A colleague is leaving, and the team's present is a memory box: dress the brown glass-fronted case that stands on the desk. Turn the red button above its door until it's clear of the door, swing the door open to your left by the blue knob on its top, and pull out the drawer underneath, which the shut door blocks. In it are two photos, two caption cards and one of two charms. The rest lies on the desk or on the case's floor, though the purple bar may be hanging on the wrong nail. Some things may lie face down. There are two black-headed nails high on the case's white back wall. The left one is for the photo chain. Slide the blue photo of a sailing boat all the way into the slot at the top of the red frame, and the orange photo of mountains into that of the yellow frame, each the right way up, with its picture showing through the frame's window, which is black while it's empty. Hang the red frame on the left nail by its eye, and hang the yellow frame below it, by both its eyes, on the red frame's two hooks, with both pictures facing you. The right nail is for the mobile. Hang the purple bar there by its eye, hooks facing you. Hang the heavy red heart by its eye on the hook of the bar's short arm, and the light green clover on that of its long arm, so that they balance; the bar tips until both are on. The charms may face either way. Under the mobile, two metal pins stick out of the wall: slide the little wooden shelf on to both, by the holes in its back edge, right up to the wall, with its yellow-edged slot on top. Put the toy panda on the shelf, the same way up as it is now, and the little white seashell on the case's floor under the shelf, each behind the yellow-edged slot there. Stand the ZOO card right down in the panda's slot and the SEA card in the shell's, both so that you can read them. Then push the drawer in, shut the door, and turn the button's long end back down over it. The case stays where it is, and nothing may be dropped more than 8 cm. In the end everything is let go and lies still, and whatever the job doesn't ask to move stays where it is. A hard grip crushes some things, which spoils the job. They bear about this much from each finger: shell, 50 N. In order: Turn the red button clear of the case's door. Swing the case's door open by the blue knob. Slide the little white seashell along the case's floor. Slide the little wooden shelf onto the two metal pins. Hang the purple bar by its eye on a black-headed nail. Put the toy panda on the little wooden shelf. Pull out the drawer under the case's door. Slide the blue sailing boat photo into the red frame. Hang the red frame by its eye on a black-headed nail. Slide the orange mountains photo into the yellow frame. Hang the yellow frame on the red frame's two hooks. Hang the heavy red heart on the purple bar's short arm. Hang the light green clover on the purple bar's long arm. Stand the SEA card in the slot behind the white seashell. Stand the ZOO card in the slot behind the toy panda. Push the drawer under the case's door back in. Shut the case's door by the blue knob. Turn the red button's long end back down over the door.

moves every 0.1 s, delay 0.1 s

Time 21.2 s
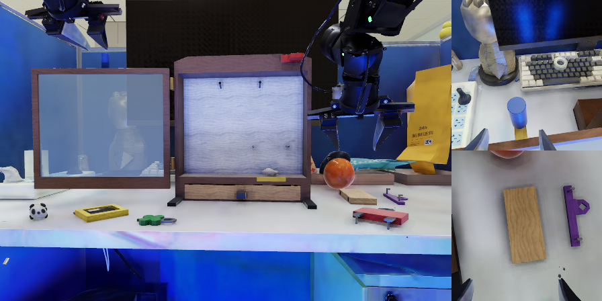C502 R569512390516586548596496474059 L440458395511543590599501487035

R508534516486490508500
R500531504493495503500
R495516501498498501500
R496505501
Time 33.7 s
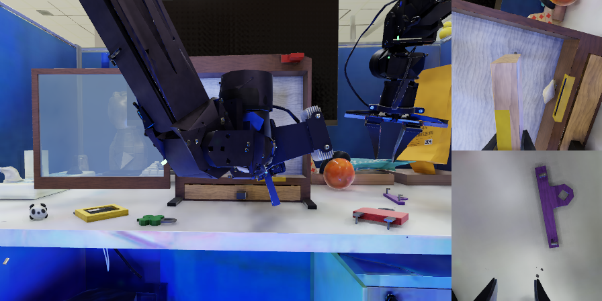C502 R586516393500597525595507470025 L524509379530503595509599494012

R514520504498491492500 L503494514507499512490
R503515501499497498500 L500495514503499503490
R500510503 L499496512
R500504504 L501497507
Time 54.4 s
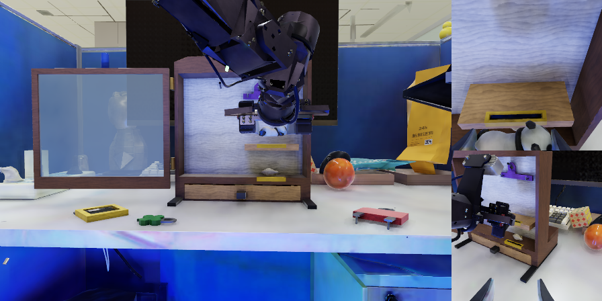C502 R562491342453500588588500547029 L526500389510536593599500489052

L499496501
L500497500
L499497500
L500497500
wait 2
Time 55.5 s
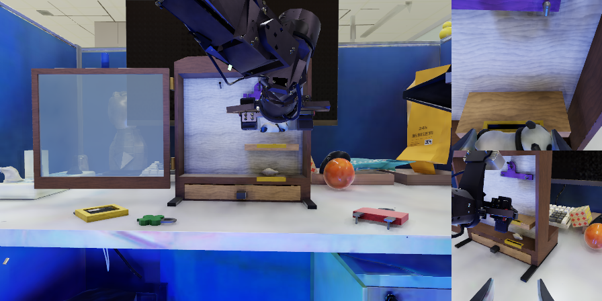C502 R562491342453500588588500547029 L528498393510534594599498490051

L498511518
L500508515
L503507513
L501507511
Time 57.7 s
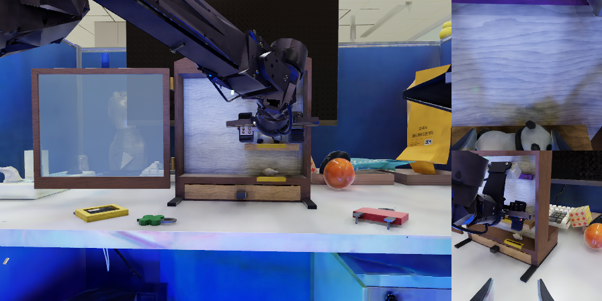C502 R562491342453500588588500547029 L527504404509535593600499490054

L500501500500500500514
hold
hold
hold
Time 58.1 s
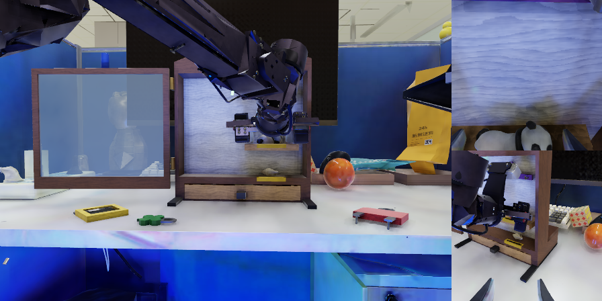C502 R562491342453500588588500547029 L527504404509535593600499490068

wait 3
L500497490
L499493481
R484511511492501501500 L497485468
R469521523485502502500 L494480462
R464529529480505500505 L478477470502501495500
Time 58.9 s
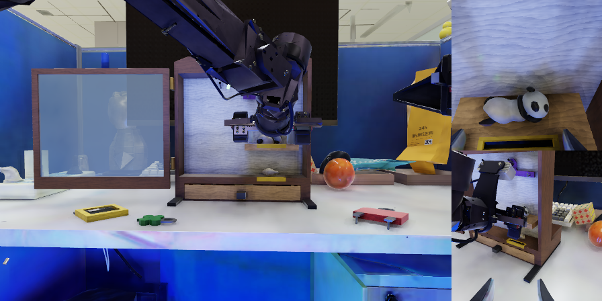C502 R556494346453506588588505547029 L526504393510537592599503489068

R465530529479507498505 L463478480502502492500
R465529528480508496506 L452481486503503491500
R464530527480509495500 L449486486503504491500
R464528527482511494500 L450491481503506491500
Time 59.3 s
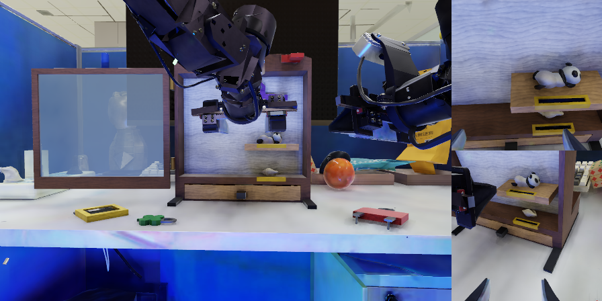C502 R541504358461531586592512538037 L508500385516536592599494485068

R464527527483512493500 L451494477504507490500
R465525528486514493500 L451496476505507491500
R465525527487516493500 L452497474506508492500
R466525527490518493500 L453499472507509492500
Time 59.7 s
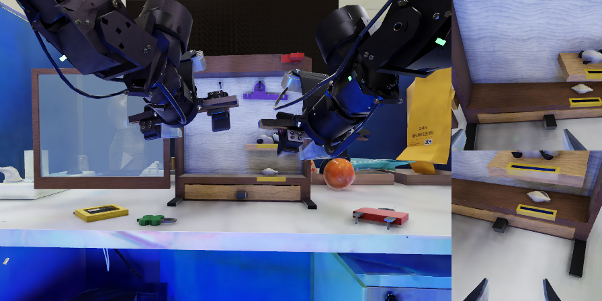C502 R525513370478550584598509520037 L487501375526531591596485477068

R466525526492519494500 L455499471509509492500
R468527526495520494500 L457498468511510494500
R469527526498521495500 L457496466513512495500
R486524524499514497500 L459492463516513497500
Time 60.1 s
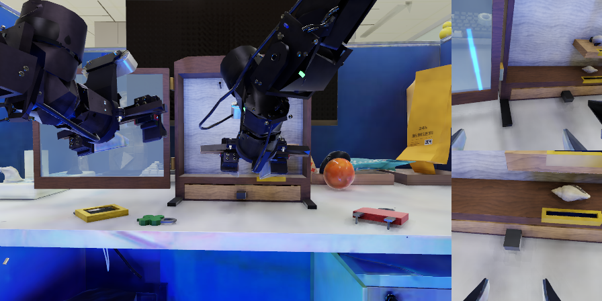C502 R510524382502557582600502497037 L467504362539520590592480465068

R501519523500507499500 L461489461519514499500
R508511522501503500500 L470486465520513501500
R505508519 L478485471519512503500
R500506516 L486487478515510505500
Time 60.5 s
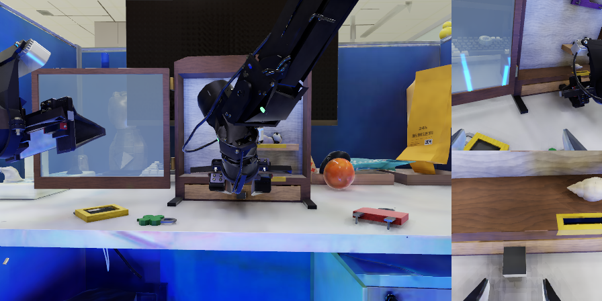C502 R511531390508557581599501490037 L453501349551501586585489449068

R498507515 L490491483512508505500
R499504509 L494494488508506504500
R498500503 L496496492506504503500
R497497501 L499498496503502501500
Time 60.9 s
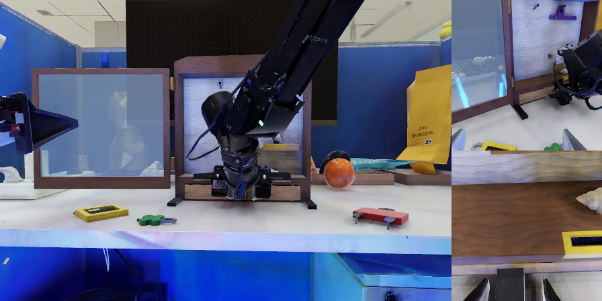C502 R512533393508557581599501490037 L449498345557494582582499442068

R497497501 L500500498
R497498500500499500463
R497498500500499500463
R498499500500499500478
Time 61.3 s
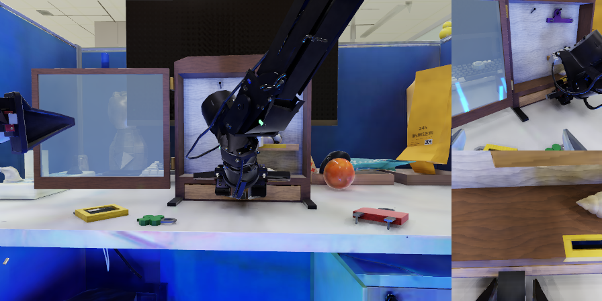C502 R511533394507557582600501491018 L449498345558493581582500442068

R500499500500500499483
R500499500500500499483
R500499500500500500483
hold
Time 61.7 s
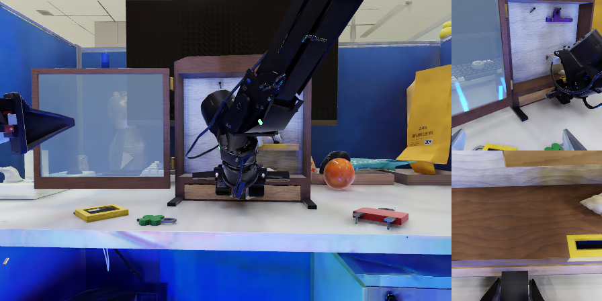C502 R511533394507557582600501491018 L449498344558493581581500442068

hold
R498500485
R496500471
R496500463
R496501463
R496501463
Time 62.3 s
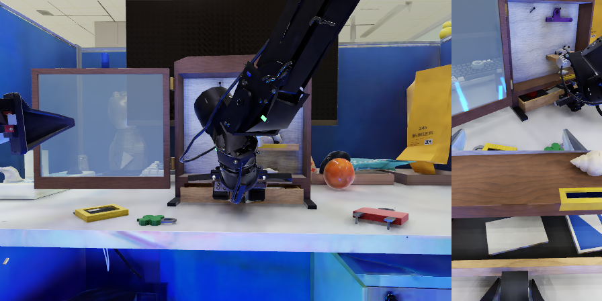C502 R510533382508557582600500490018 L449498344558493581581500442068

R496500463
R496501462
R496501462
R497500477
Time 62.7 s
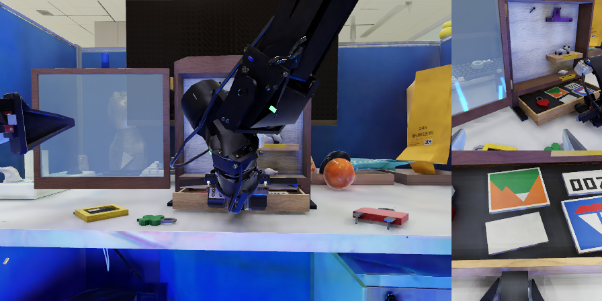C502 R508533367508557582600500491018 L449498344558493581581500442068

R498500491
R499500498
R499500498
R499500498
R499500498
hold
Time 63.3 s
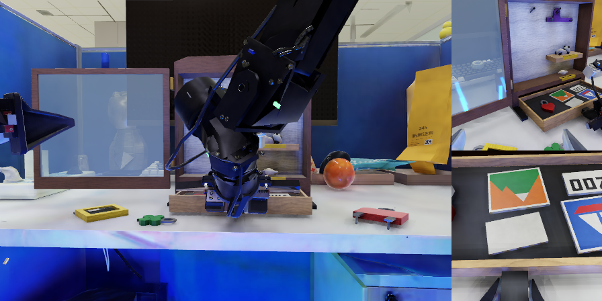C502 R508533365508557582600500490018 L449498344558493581581500442068

hold
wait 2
R499500500499499500523
R499500500499499500523
R500500500500500500518
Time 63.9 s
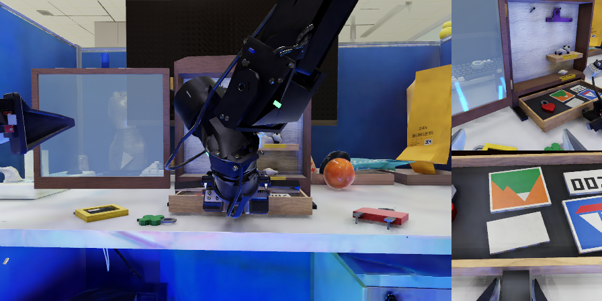C502 R507533365506558582600501492037 L449498344558493581581500442068

R502500501
R502492491499500499500
R502484482497500499500
R511474492485495500516
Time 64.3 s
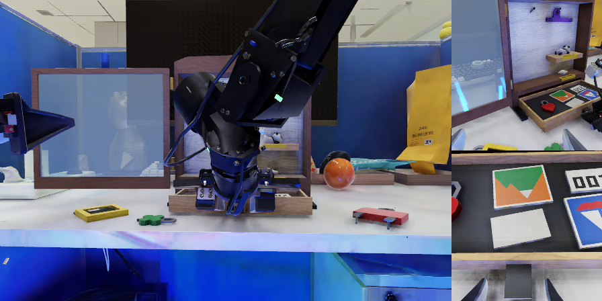C502 R507530362505559581600501493039 L449498344558493581581500442068

R523471506473490500516
R535472516468491499519
R537478512466491498512
R537489510468493496506
